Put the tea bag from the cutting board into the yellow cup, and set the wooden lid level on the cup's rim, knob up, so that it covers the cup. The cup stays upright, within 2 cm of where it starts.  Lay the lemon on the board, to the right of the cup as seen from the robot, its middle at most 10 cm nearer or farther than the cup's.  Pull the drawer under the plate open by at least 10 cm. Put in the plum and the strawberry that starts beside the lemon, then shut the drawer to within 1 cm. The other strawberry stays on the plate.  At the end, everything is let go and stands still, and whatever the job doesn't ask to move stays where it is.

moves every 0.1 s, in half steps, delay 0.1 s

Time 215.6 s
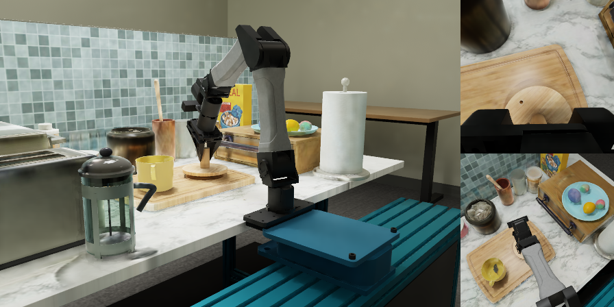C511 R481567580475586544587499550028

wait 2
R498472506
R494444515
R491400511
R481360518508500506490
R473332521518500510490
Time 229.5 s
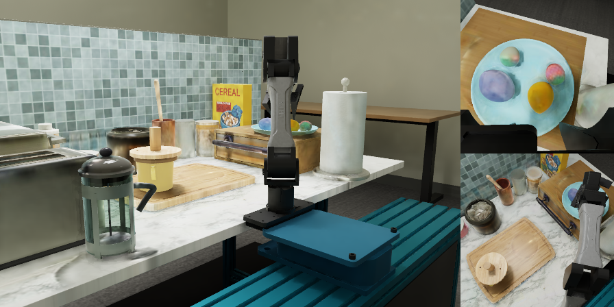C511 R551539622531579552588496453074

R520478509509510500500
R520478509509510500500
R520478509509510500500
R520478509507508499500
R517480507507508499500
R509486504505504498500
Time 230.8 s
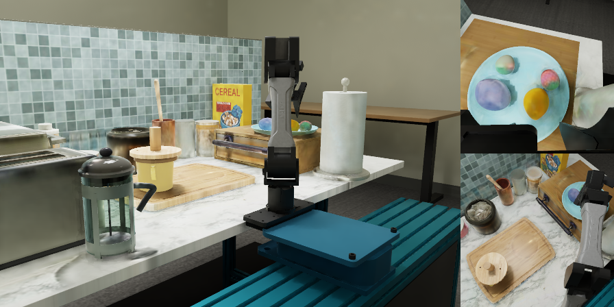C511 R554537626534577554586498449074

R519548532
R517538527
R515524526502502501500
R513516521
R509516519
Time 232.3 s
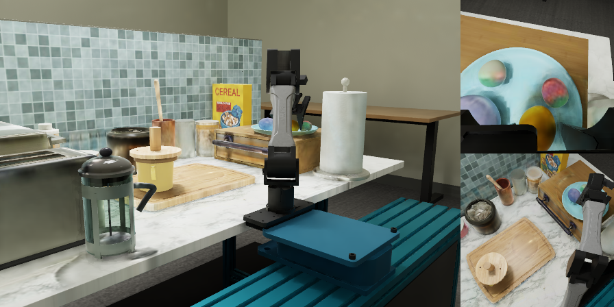C511 R559549633536577553584498446070

R500506504499498502490
R500508500497498501490
R497508501497498501490
R498506499497498501490
R496506498497498501495
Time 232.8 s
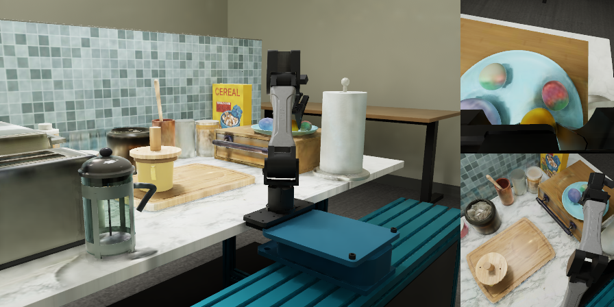C511 R559548634536577553584498446056

R497506497497498501490
R499506497497498501495
R499506497497498501495
R499506497498500499495
R499506497498500499505
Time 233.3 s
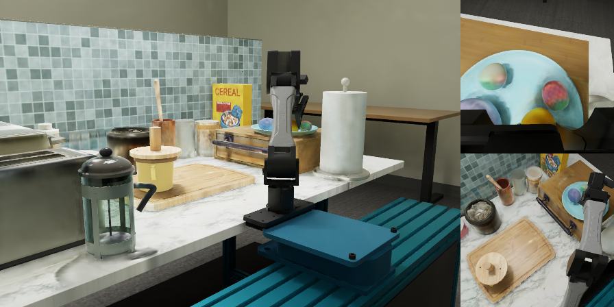C511 R559548634536577553584498446054

R499506497
R499506497
R499506497
R499506497
R499506497
R499506497
R499506497
R499506497
R499506497
R499506497
R499506497
R498490504
R499474508
R494444498
R490416489507500499500
R492416492513500499500
R498424510519500497500
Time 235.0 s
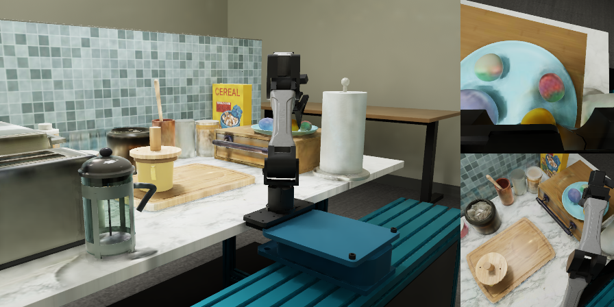C511 R559547630534582546584494447054

R499432513519502497500
R501432513519502497500
R501436513519502497500
R501442513518502499500
R500454509514502497500
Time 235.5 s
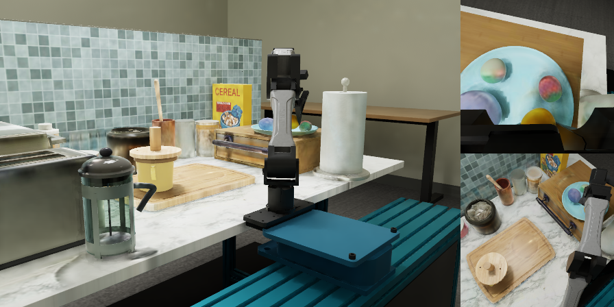C511 R559544630535581548584496447054

R499462506512500498500
R499470502509500500500
R499470502507500499500
R498474499507500499500
R499478497
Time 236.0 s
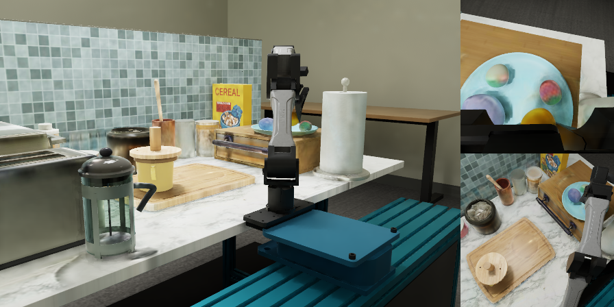C511 R559540632535578552584498446054

R499492497
R499510493
R500526496491500500500
R499528497491500500500
R500520500
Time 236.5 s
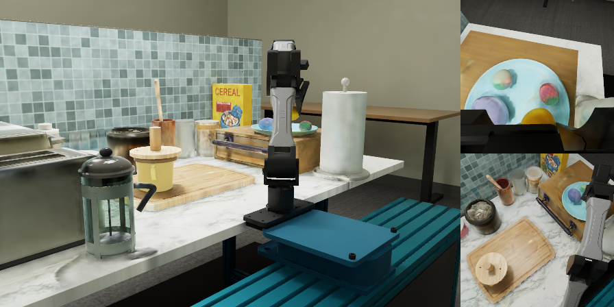C511 R559536631535577554584499446054

R500518504
R500518504
R500516504
R500514504
R501506503
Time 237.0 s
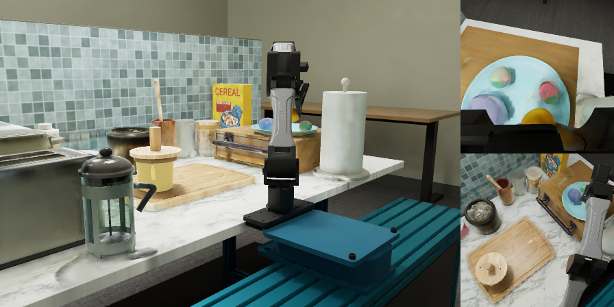C511 R559538631535578552584498446054

R501496503
R502492501
R502494501
hold
hold
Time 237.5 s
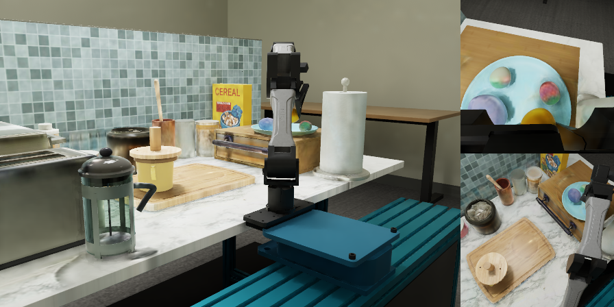C511 R559538631535577553584498446054

R475504483500492500500
R449508467500484500500
R448504460497484501500
R439478454502480501500
R437462455508478501500
R429464443508474501500
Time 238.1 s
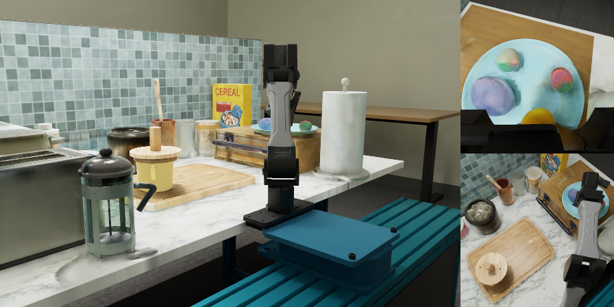C511 R549544626531579553588496453054

R438470456507476503500
R436480453504474502500
R434488450503474503500
R425494441501472503500
R437486453503476503500
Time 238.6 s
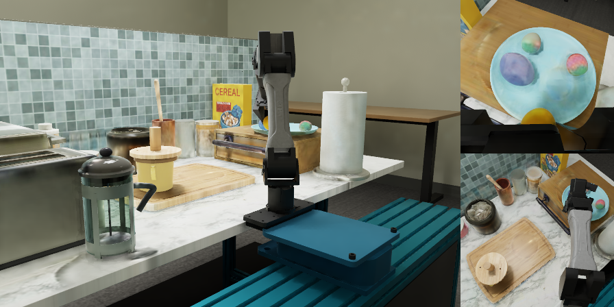C511 R536544618523579557594496467054

R437484453505476504500
R436488451506474502500
R428492440503472503500
R441492450503476503500
R442492453503476503500
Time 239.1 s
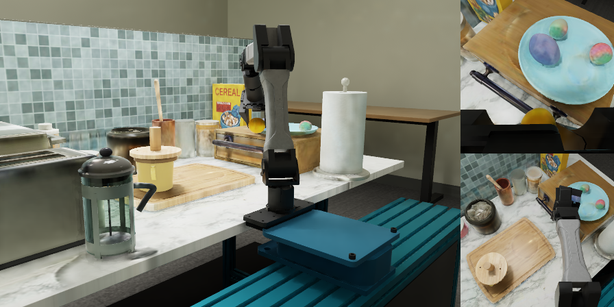C511 R522544610514579560598497482054

R442496449503476503500
R430502439503472503500
R441498450503476503500
R443500449503476503500
R442504449503476503500
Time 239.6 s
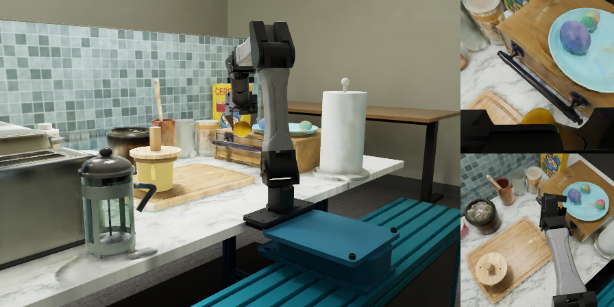C511 R510546603505578562600497495054

R433510438503472503500
R448504449503478503500
R451508448503478503500
R448512449503476503500
R437520438501472503500
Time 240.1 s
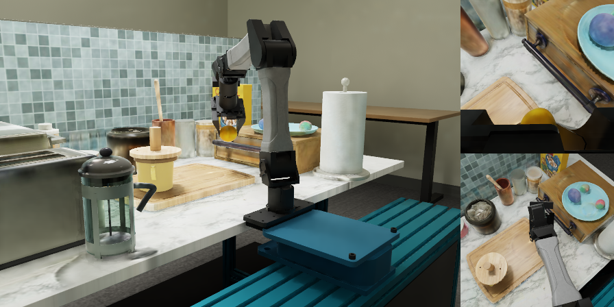C511 R498550595496578563600497509054

R451514448501478503500
R456520451501478503500
R455526452503476503500
R447536442501472503500
R459528449499478502500
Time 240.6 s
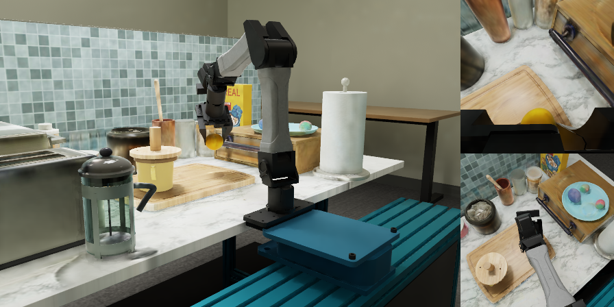C511 R486556587487577562597497524054

R469538456498478504500
R476542466502478505500
R479550463499476502500
R482546462496478500500
R489540471497484501500
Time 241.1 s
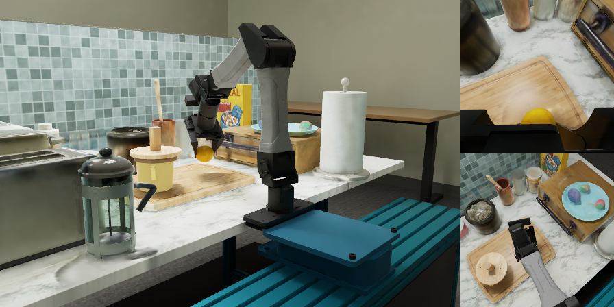C511 R480564582479577561594497535054

R496542479497488501500
R503546477494490499500
R505546478493490497500
R505544478494490498500
R504540480494492499500
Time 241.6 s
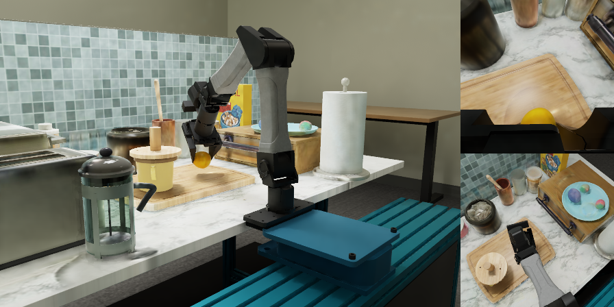C511 R479568581477576561592497538054

R505540478494492499500
R505538478494492499500
R507534479494494499500
R507530479494494499500
R506524481494494499515
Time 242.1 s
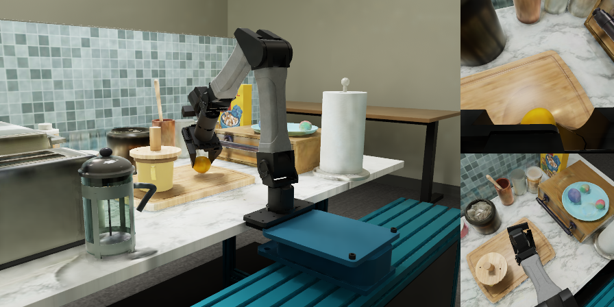C511 R478572581476576561592498540054

R506522481494496498515
R506522481494496499509
R508522482494496498500
R505518485494496498500
R501508492
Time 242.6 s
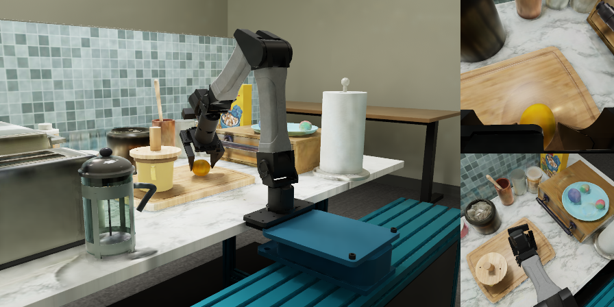C511 R479574579476577559591498541069

R500504496
hold
hold
hold
hold
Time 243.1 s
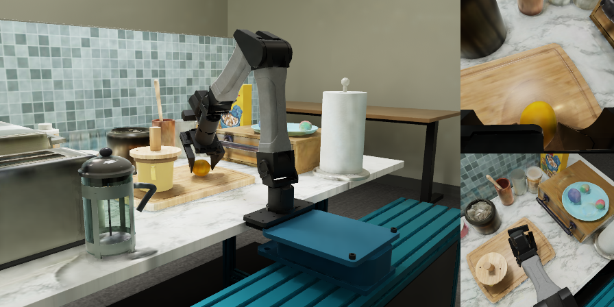C511 R479575579475578558591498542069

R501470498
R500440496501498498500
R507406494506494496500
R503364508520490500500
R523352532526486500500
R550364546525486498500
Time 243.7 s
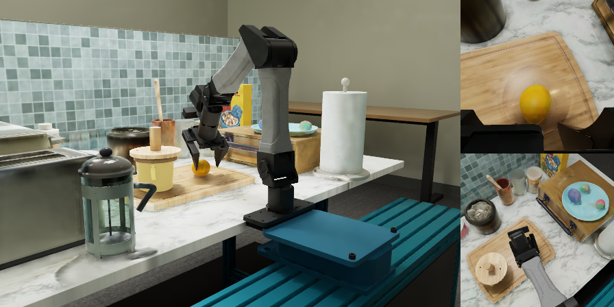C511 R484566572479583552588493546069

R567396557519486495477
R573418564518486493477
R564426565517482492490
R538436547515484496509
R538444553515486496500
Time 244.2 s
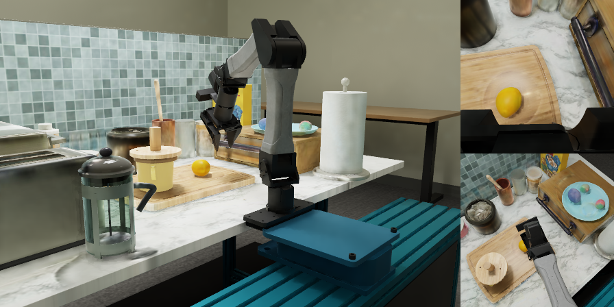C511 R497556580481582554585486551047

R549454558514486493500
R564458569513486490500
R548466556509488493500
R543476556509486493500
R546480561510486491500
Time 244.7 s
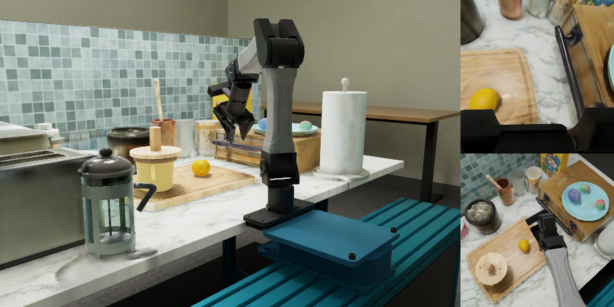C511 R508553589481581556580480557046

R558484573511486490500
R544478560512490492500
R540484563512488492500
R541490572515488491500
R548498586516486489500
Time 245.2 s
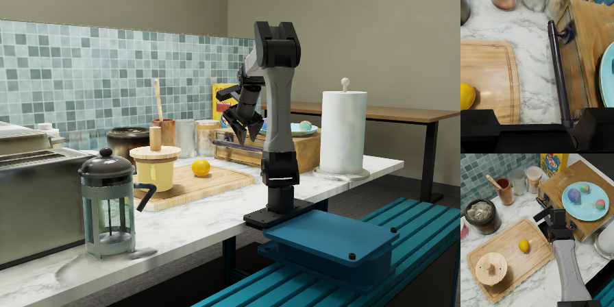C511 R517557599482581555575475562046

R540494563510490491500
R525502563510490491500
R514504569515490491500
R512504564514492493500
R511508550509496493500
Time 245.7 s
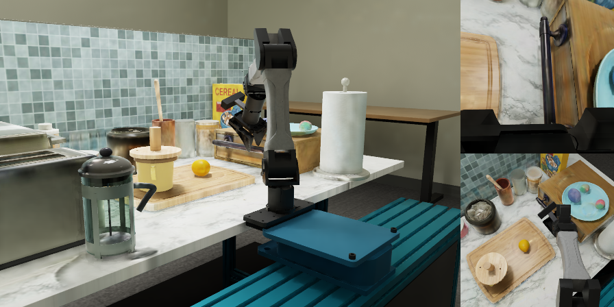C511 R522562608483581556569469566046

R506516551506498496500
R505524544
R504524532501500498500
R501514529
R499506528
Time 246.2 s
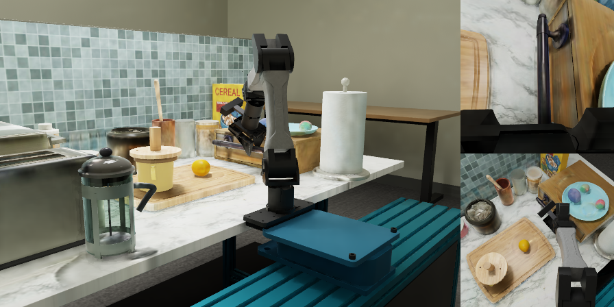C511 R522568614484581557567466566046

R499502528
R499500528
R498498530506500501500
R500496530
R500490526
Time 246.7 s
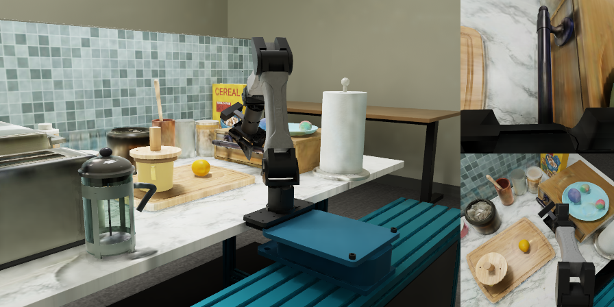C511 R522572615484581557566466567046

R499484523
R499482522506500501500
R499482522506500501500
R499482522506500501500
R499482522506502501500
R500482520
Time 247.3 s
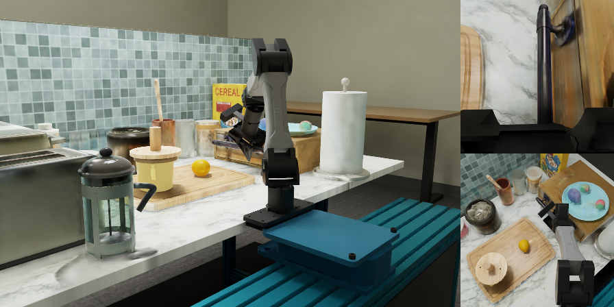C511 R522572617484581557566466567046

R501484513
R501492507
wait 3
R485500485
R468500469
R449500445
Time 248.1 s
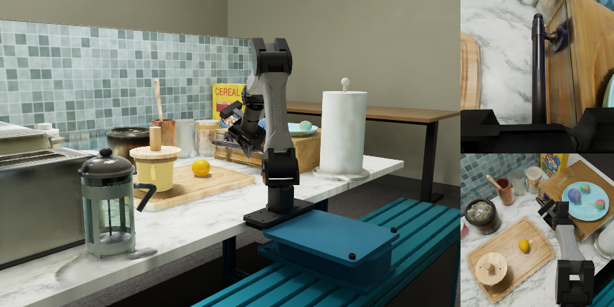C511 R520570619483579560566464566046

R440502422
R445496422
R442496418496502505500
R445496422496504505500
R447496425496504505500
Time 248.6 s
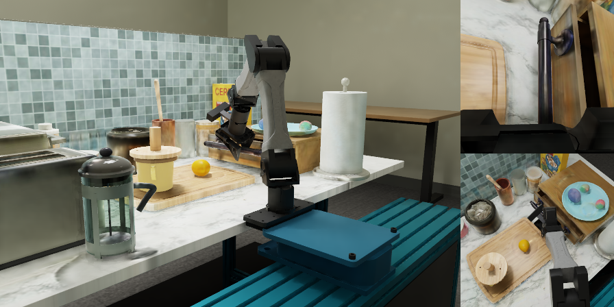C511 R510570609485579560565463566047

R463496440
R468496447
R472496449
R472496449
R474496450
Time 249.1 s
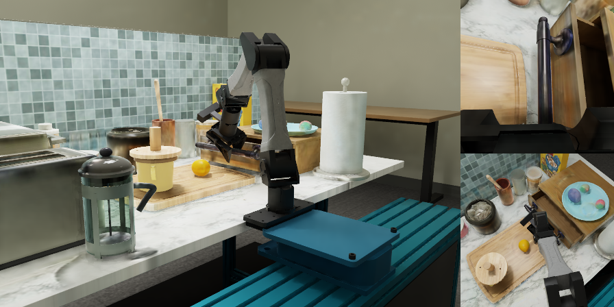C511 R503570602485579559566463566047

R480496456
R483496460
R484496461
R484496461
R483496460
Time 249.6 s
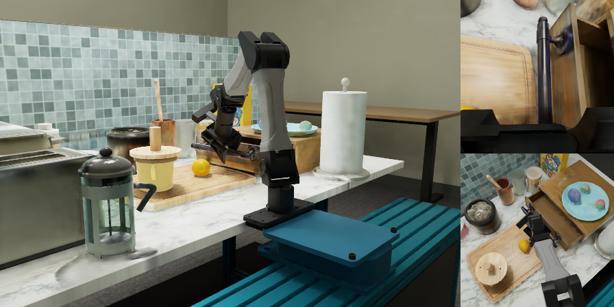C511 R500570599486579559566463565047

R487496464
R492496468
R495496472
R495496472
R495498476
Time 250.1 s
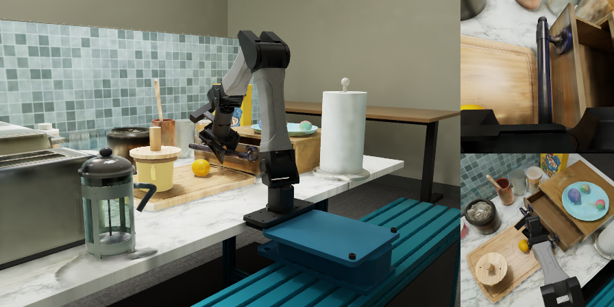C511 R499570597485579560566463565047

R498500484
R500502491
R501504494
R500504496
R500504496
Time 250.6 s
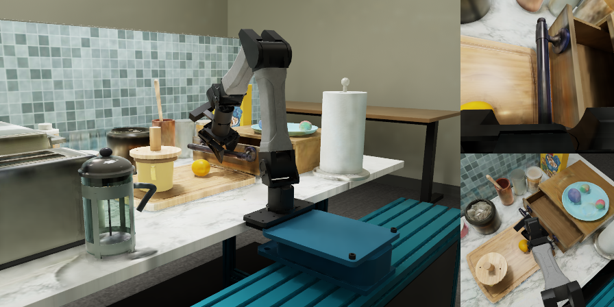C511 R498569595484579560567464565047

R502504496
R502504496
R501504498
R501504498
R501504498
R501504498
R501504498
R501504498
R501504498
R501504498
R508478491
R517450486
R531418474504504506500
R540388478512508512500
R555378500517512521500
R568386519518516523500
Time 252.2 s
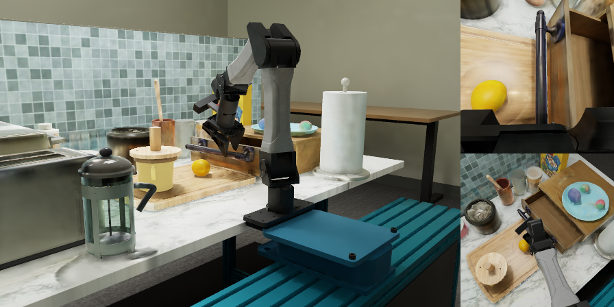C511 R504557585482581555569470566047

R572408546515518522500
R563414566517516521500
R556408583521514522500
R540426569518508514500
R541442572514508513527
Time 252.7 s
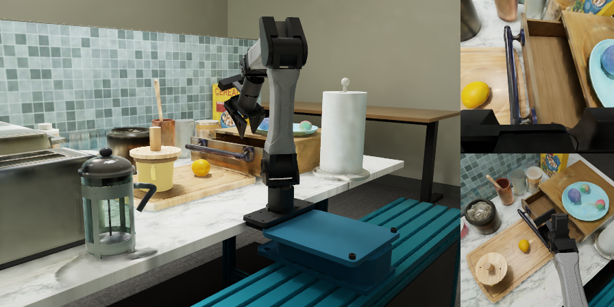C511 R518546590479577561581479555047

R547452577512510514527
R560448589513512516514
R550450576513510510500
R545450578515510511500
R549454582512512512500
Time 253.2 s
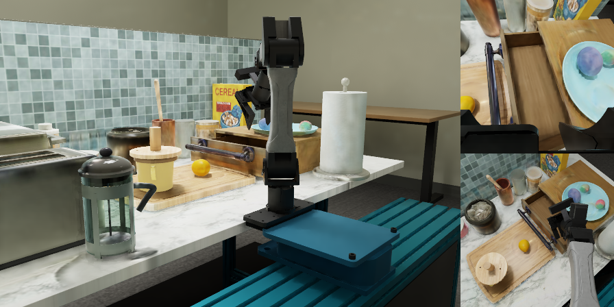C511 R525542599476574562585486550073

R559454595513514514500
R554462578513512510500
R551464579513512510500
R550464585512512512500
R559462600513516514500
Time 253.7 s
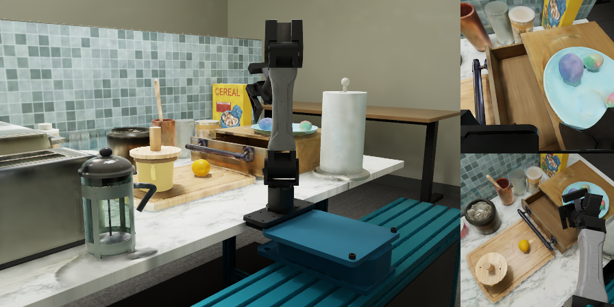C511 R533537612472570565590495544073

R554470578511514509500
R548478580510514511500
R544482584510514511500
R544484591510514511500
R547488579509514508500
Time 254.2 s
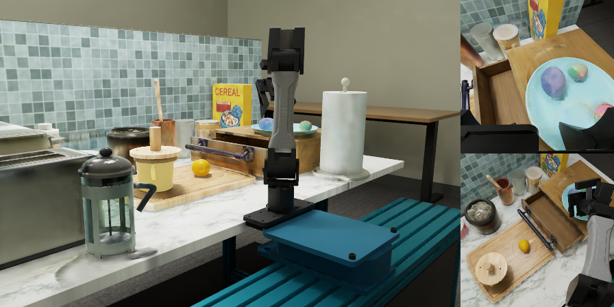C511 R539536623470566568593503537073

R536492568509512504500
R527494559510510502500
R521496553511508500500
R521496548509508500500
R521494548510508498500
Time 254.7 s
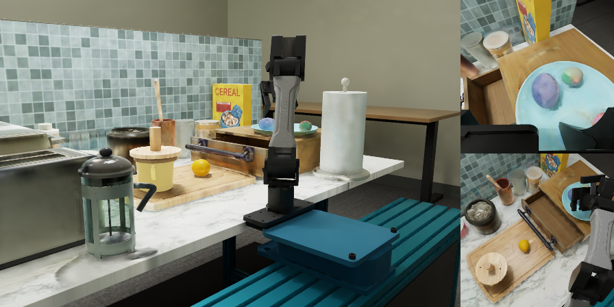C511 R541539631469565569594510532073

R521490548512508497500
R521492546512506497500
R523492547512506497500
R522492544511506494500
R524490541511506494500
